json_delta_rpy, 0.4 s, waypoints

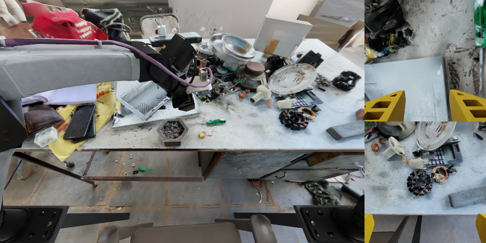R 280 -478 312, 51 0 -86, 1 -100 0, 93. L 372 -34 85, 30 -47 -83, -95 -15 -26, 38. Camera 23 -3 440, 58 0 -82, 0 -100 0

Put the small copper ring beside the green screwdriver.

{"right": {"position": {"x": 0.0, "y": 0.0, "z": 0.1}}, "left": {"position": {"x": 92.2, "y": 90.7, "z": 38.5}, "rotation": {"roll": -13.0, "pitch": 2.7, "yaw": -6.6}, "grip": 0.48}}
